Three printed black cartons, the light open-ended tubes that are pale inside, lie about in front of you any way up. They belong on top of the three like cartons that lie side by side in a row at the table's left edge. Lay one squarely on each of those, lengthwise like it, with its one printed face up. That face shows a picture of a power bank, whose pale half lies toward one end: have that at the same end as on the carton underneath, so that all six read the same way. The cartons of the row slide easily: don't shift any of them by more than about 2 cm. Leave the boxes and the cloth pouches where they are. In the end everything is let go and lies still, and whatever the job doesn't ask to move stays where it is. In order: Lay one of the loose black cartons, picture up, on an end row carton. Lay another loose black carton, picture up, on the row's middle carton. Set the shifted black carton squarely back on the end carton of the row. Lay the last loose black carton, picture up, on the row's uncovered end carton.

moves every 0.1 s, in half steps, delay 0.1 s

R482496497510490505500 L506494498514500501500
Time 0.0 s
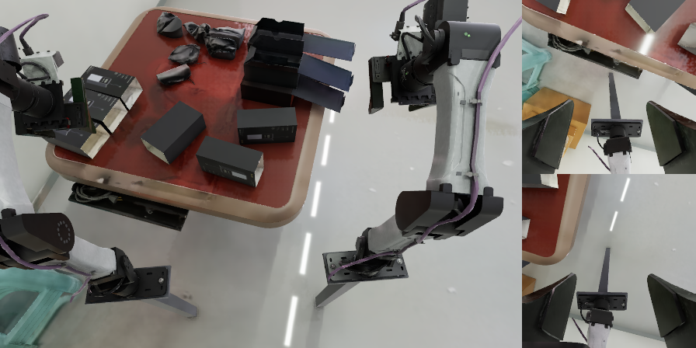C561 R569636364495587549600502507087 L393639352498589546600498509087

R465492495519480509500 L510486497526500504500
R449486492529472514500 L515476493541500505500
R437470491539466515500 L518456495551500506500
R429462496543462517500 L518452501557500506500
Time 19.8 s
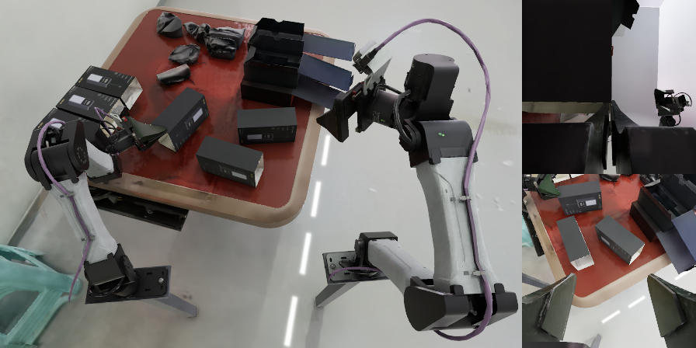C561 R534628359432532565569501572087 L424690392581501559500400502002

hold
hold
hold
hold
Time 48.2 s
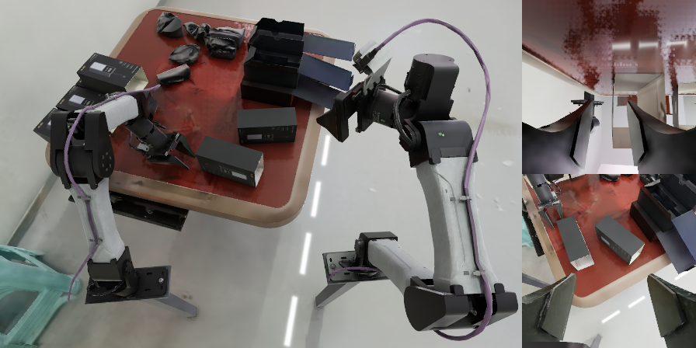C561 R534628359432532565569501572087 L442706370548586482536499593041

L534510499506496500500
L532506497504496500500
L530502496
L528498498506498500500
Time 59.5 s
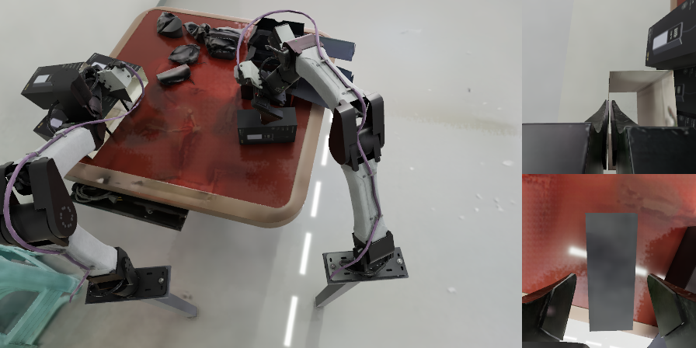C561 R496681401438578501496495600087 L374648408472509596525597499002

L501564540505524542499
L503550536509522533499
L508528525510518525499
L510522521511516517499
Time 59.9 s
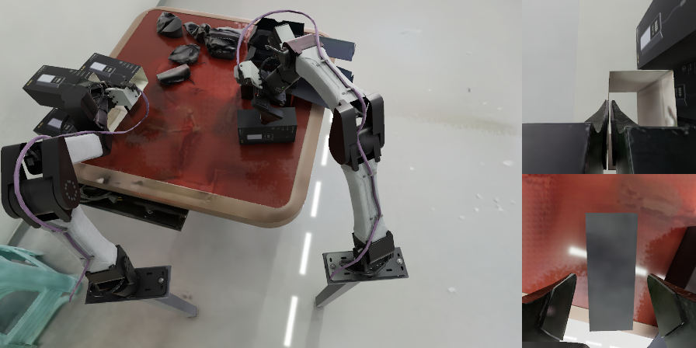C561 R496681401438578501496495600087 L372660414478506597507600496002

L509524517509514511499
L505532516505512508499
L505536514502510506499
L505532514502508504499
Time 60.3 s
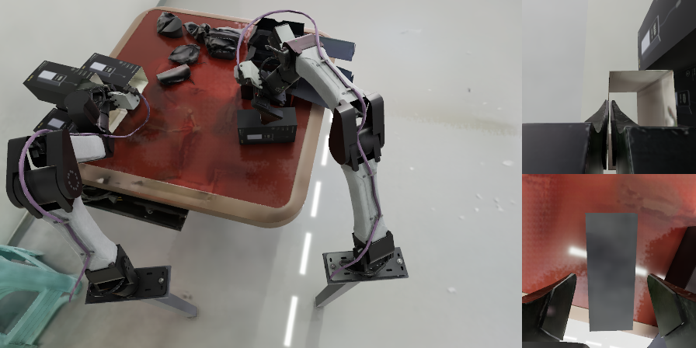C561 R496681401438578501496495600087 L371663416480501598501600499002

L507530513502508504499
L505528512500508504499
L505526512502508504499
L505522512502508504499
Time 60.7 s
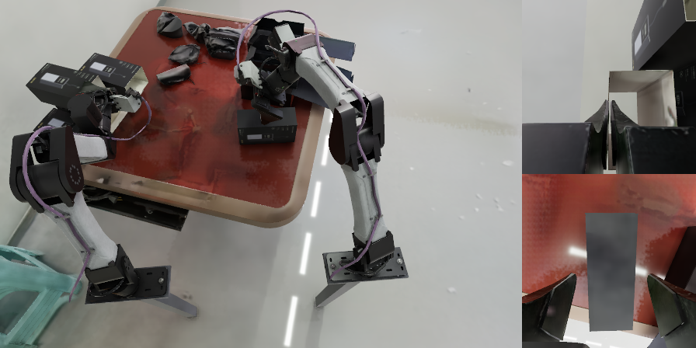C561 R496681401438578501496495600087 L371666417480501598500600499002

L505520512502508502499
L507514511502508502499
L509508509502508502499
L509506509502508502499
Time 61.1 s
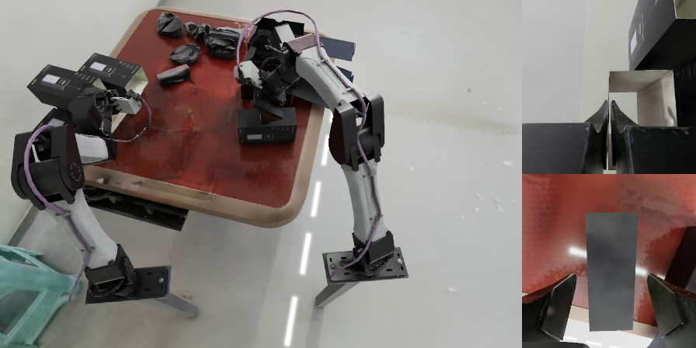C561 R496681401438578501496495600087 L370668417481501598499600499002

L509508509502508502499
L509508509502508502499
L507506507502508500499
L504502506
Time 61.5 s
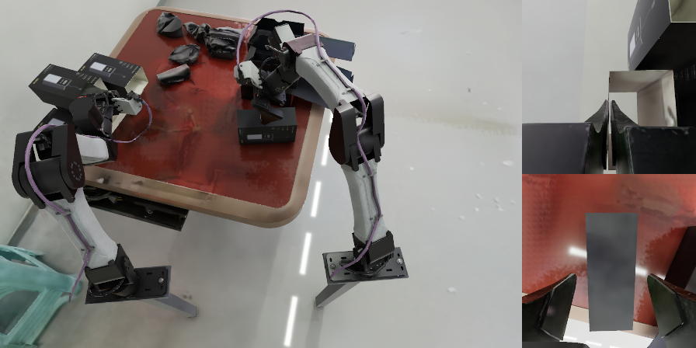C561 R496681401438578501496495600087 L371669418483501598499600499002

L502496504
L502494502
hold
hold
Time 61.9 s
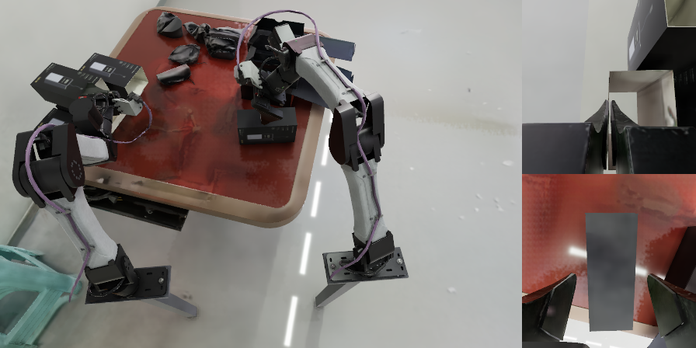C561 R496681401438578501496495600087 L372669418485500599499600500002

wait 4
L496520502498498500499
L494534504
L494540504496500498499
L498536506
L501522510
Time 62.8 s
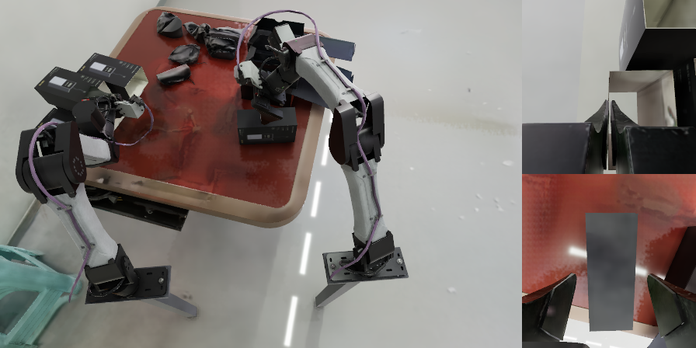C561 R496681401438578501496495600087 L371674419485502599499600498002

L503514512
L505514512
L507512507
L506512506
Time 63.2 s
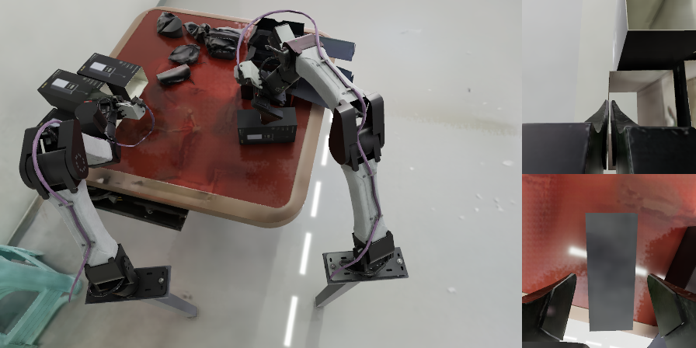C561 R496681401438578501496495600087 L371677421485502599499600498002

L506512506
L504512506
L504510504
L504510502
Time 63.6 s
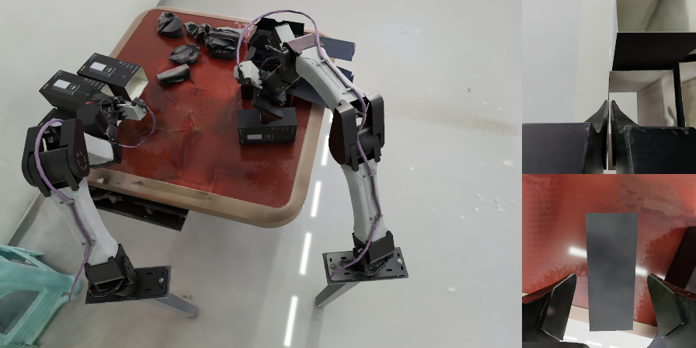C561 R496681401438578501496495600087 L371679421485502599499600498002

L504508502
L506506500
L504506500
L506506500
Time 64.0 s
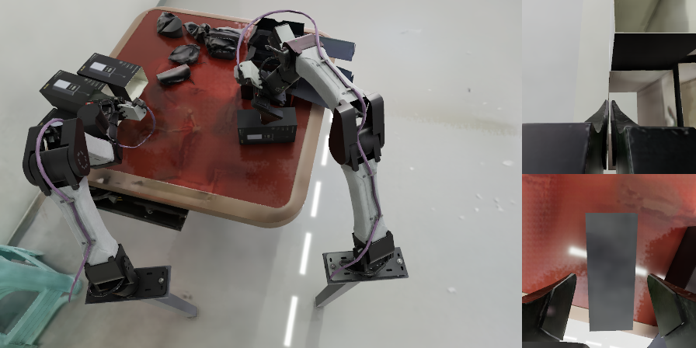C561 R496681401438578501496495600087 L371679421485501599499600499002

L506506500
L506506500
L506506500
L506506500
L504506500
L500506498
L500504498
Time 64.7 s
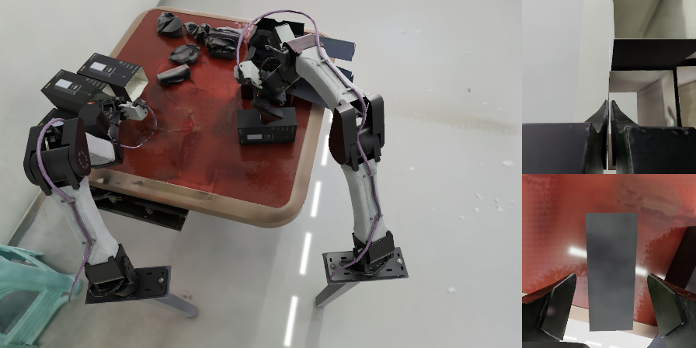C561 R496681401438578501496495600087 L372679422485501599499600499002

L498504498
L498504498
L498504498
L498504498
L498504498
L498504498
L498504498
L498504498498498500540
L500504498500498500540
L500504500500500500540
L502504500500500500517
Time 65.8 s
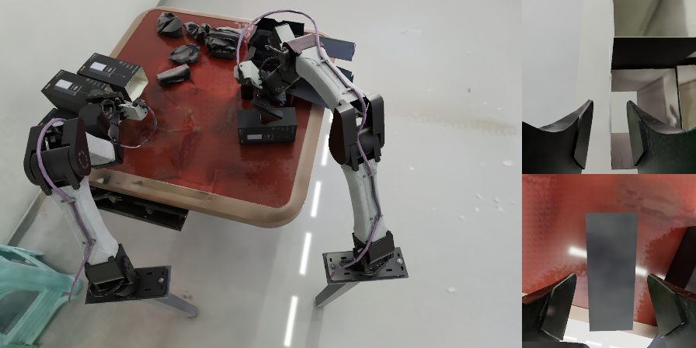C561 R496681401438578501496495600087 L371679422484501599499600499043

L502504500500500500511
hold
hold
hold
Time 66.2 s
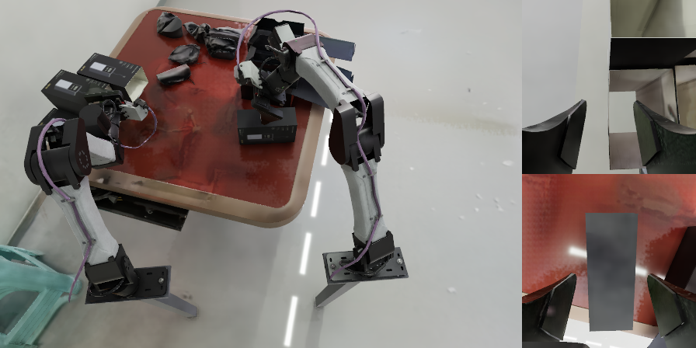C561 R496681401438578501496495600087 L371680422484501599499600498056

hold
hold
hold
hold
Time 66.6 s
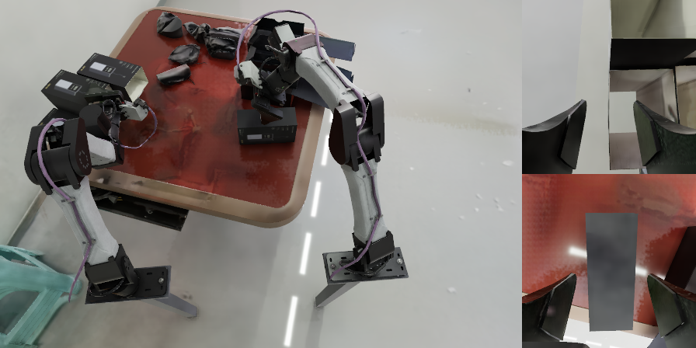C561 R496681401438578501496495600087 L371679422484501599499600499056

hold
L508502495
L515502493
L525502490
L531496487
L539490483
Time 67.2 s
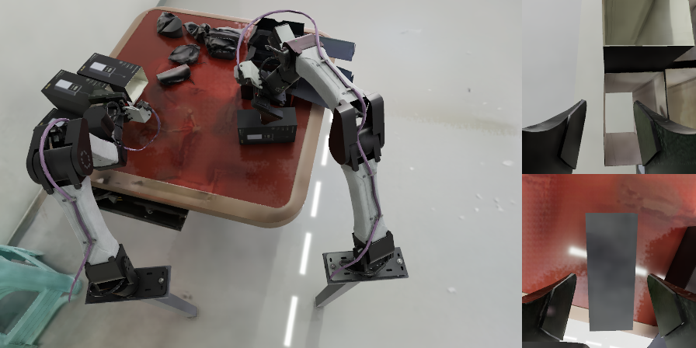C561 R496681401438578501496495600087 L374681421485502599499600497056

L547482480
L552472476
L556460475508498501500
L563446485510494501500
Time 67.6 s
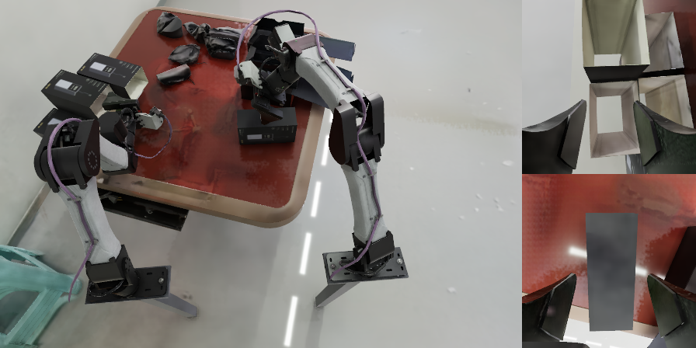C561 R496681401438578501496495600087 L384687418486507599500600493056

L568434497512488501500
L550434500512488501500
L538438523512482501500
L526438548512478501500
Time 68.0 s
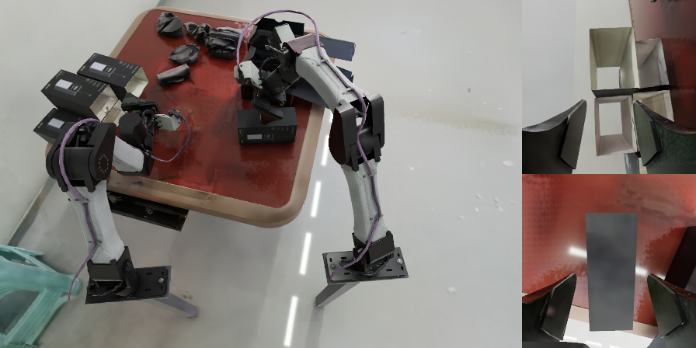C561 R496681401438578501496495600087 L397686417486506599499600493056

L519440559510478501500
L519470561502482502500
L514508553492486503500
L506520552490488505500
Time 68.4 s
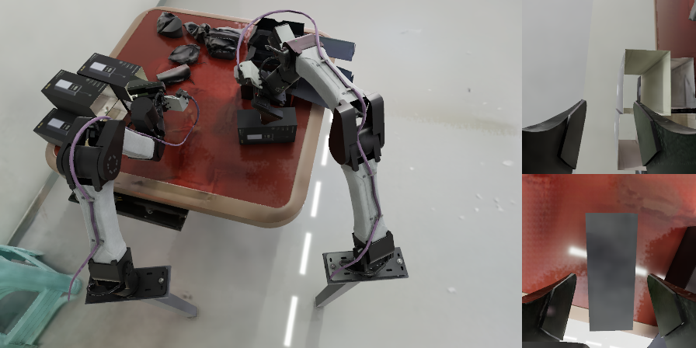C561 R496681401438578501496495600087 L402675426478496597499600504056

L506512546490490505500
L505504540492492505500
L505500536492496505500
L505502532494498504500
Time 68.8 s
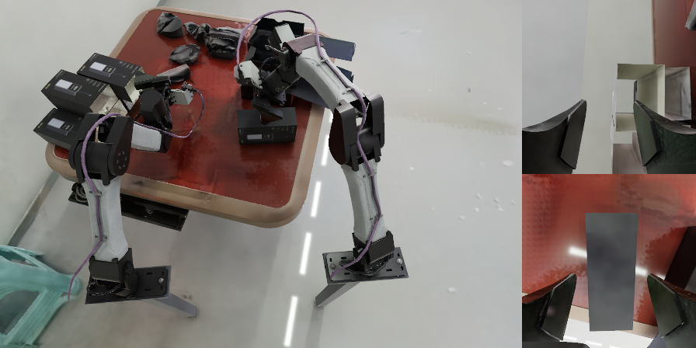C561 R496681401438578501496495600087 L404677432474497596499600503056

L504506528492498505500
L504506526492498505500
L506504526492498505500
L506502526494500504500
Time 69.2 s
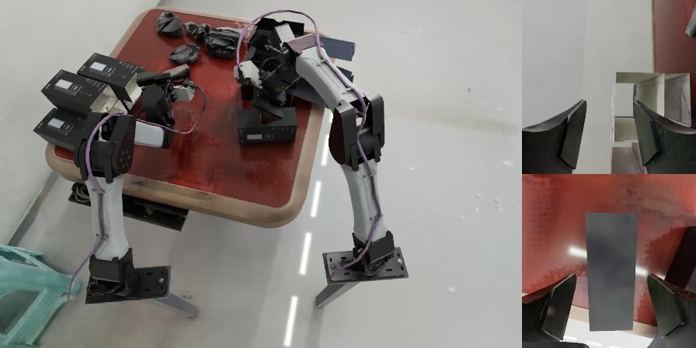C561 R496681401438578501496495600087 L404678436473498596499600502056

L504502524494500504500
L503502518494500504500
L501500512492500505500
L501498510494500504500
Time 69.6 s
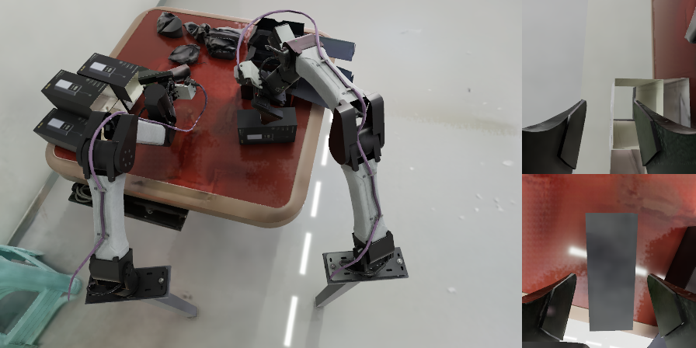C561 R496681401438578501496495600087 L405678437473498596499600502056

L501496510494500504500
L501494510494500504500
L501496508
L500498504
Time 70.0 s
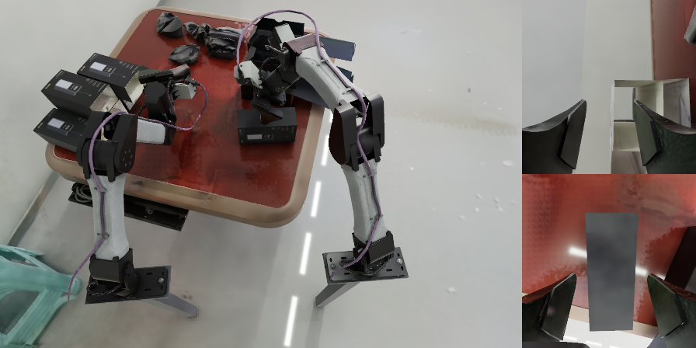C561 R496681401438578501496495600087 L405678438473499596499600501056

hold
hold
L500494502
L500492502
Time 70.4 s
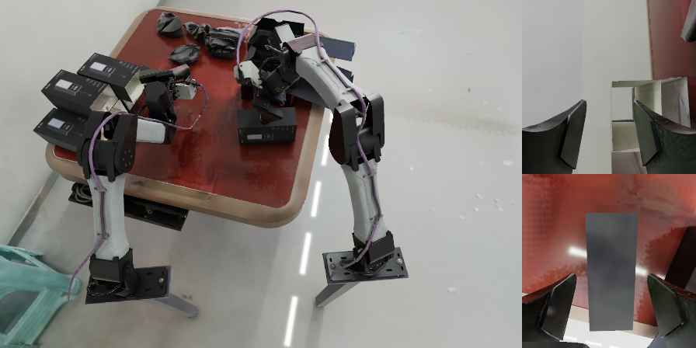C561 R496681401438578501496495600087 L405679439473501596497600498056

L500492500
L500496500
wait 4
L480504502
L460510505504502500500
L462512505
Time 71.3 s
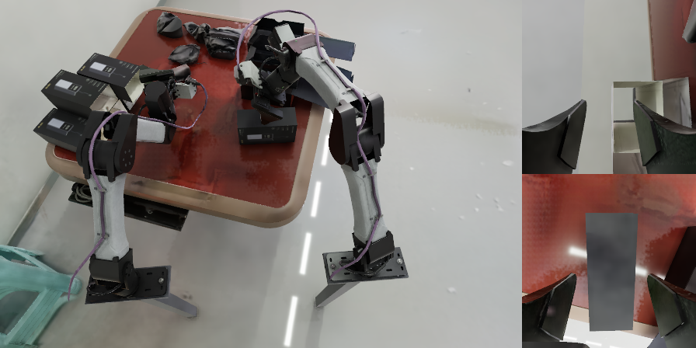C561 R496681401438578501496495600087 L405679439473501596497600499056

L457510509
L461510513
L473508514502508500500
L477504516502508500500
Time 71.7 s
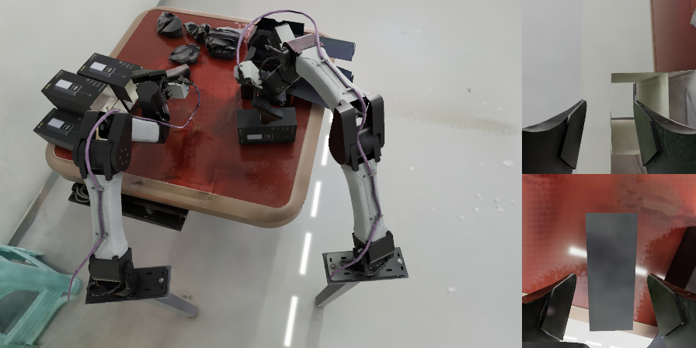C561 R496681401438578501496495600087 L398679439471500596497600499056

L481504516502508500500
L483506515502506500500
L483512513
L485516511
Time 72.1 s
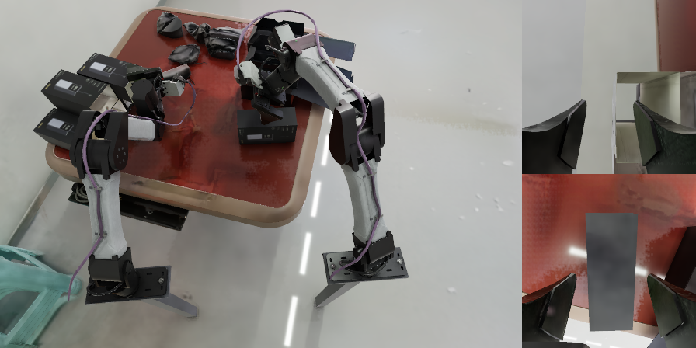C561 R496681401438578501496495600087 L395678441472499596497600501056

L483516511
L481514512
L485512511
L491514509
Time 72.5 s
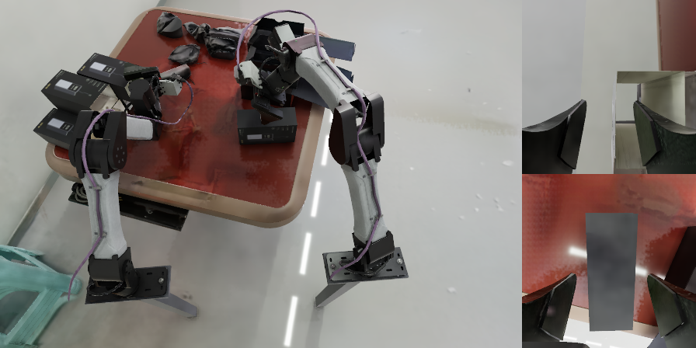C561 R496681401438578501496495600087 L393678442472498596497600501056

L497518508496506498500
L498520506496506498500
L498520506496506500500
L496518504
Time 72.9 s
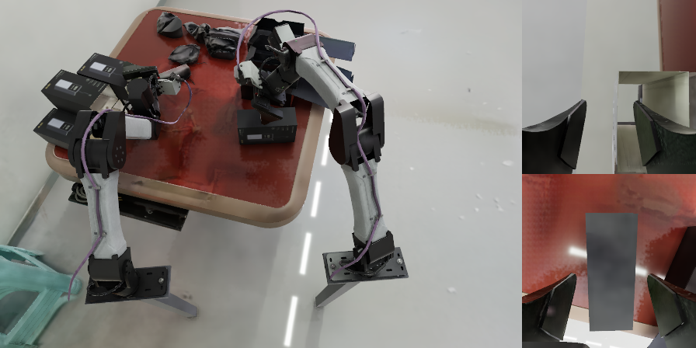C561 R496681401438578501496495600087 L392678442473498596497600501056

L496512502
L498504502
hold
hold
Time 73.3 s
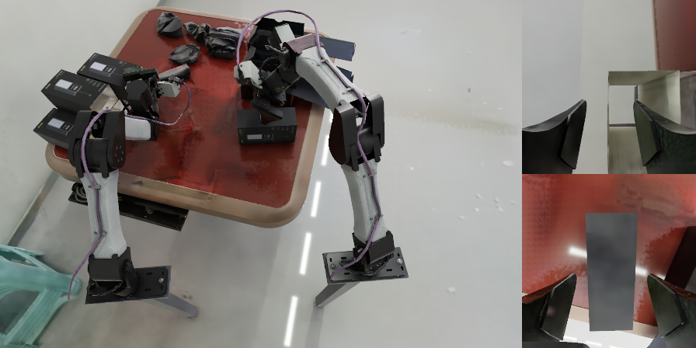C561 R496681401438578501496495600087 L392680443474499597497600500056

hold
hold
L500500500500498500460
L500500500500498500460
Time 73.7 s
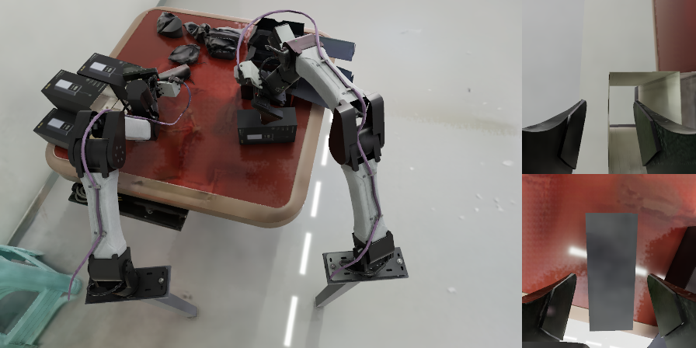C561 R496681401438578501496495600087 L392680443474499597497600500048

L500500500500498500460
L500502498500498500483
L500502498500498500495
hold
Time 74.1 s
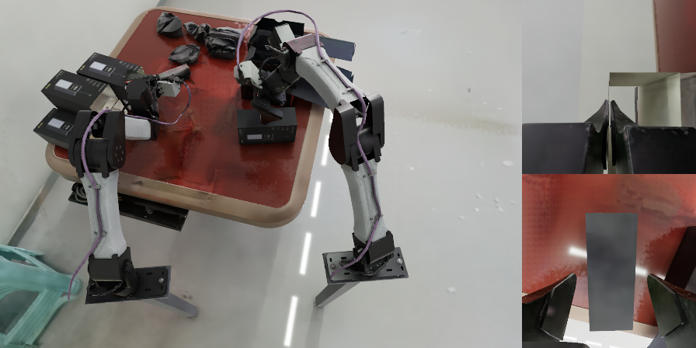C561 R496681401438578501496495600087 L392680443474499597497600500001

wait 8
L492486505
L487470509
L473466516
L463466519
L461472517
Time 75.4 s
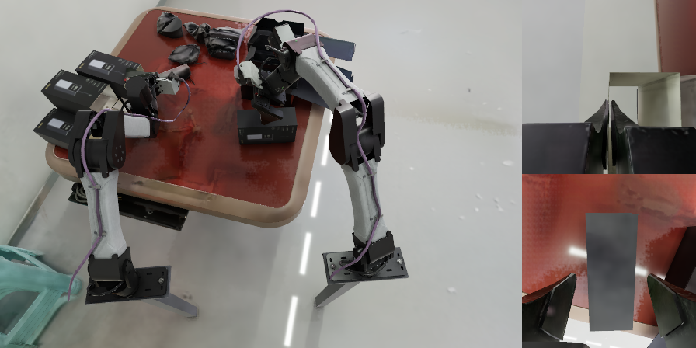C561 R496681401438578501496495600087 L390678444474499596497600500002

L465484515
L477494514498506500499
L485500513498508500499
L487504513498508500499
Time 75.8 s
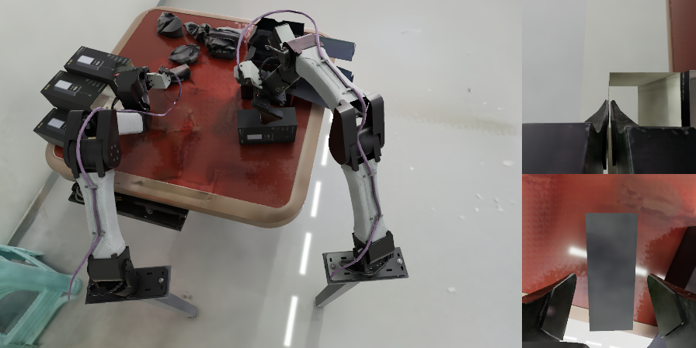C561 R496681401438578501496495600087 L384675446471498596497600501002

L489504513498508500499
L491502513498508500499
L489500515498508500499
L491498513498508500499
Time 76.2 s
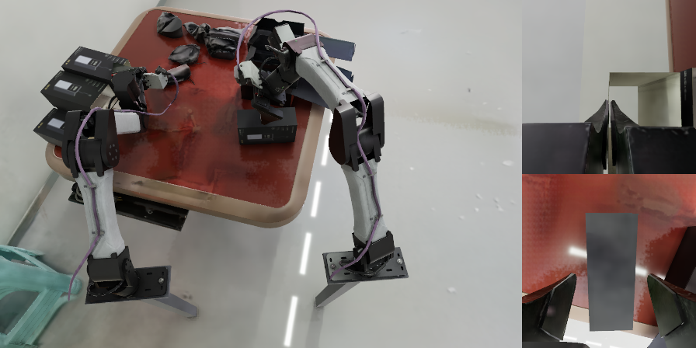C561 R496681401438578501496495600087 L381675447471498596497600501002

L495500510498506500499
L499500508498506500499
L503500508498506500499
L505500508498506500499
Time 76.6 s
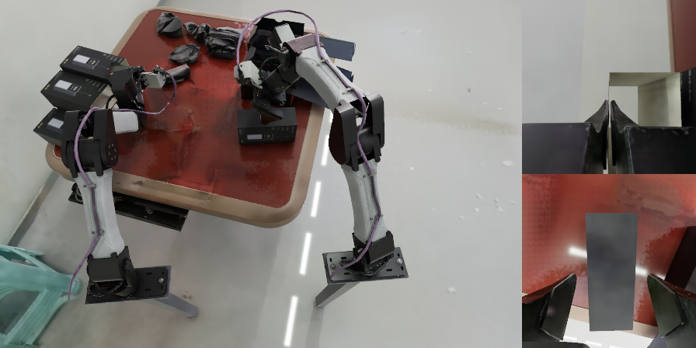C561 R496681401438578501496495600087 L380675447471498596497600501002

L504498506498506500499
L504498506500506500499
L502498506
L500498504
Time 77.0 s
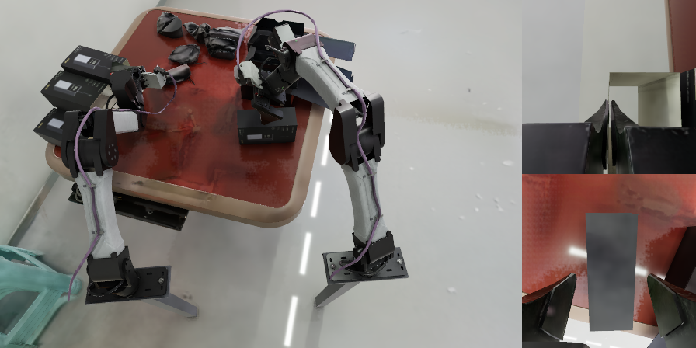C561 R496681401438578501496495600087 L380676448473499596497600500002

hold
hold
hold
hold
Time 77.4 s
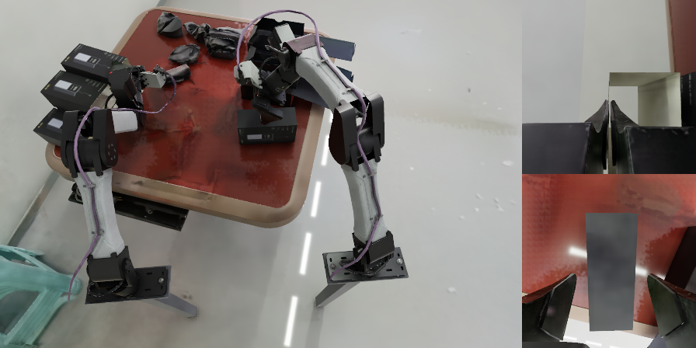C561 R496681401438578501496495600087 L380675448474499597497600501002

hold
L502504502500500496499
L504508506501498492499
L504512506501498492499
L504516504502498494499
L502516500
L502508498
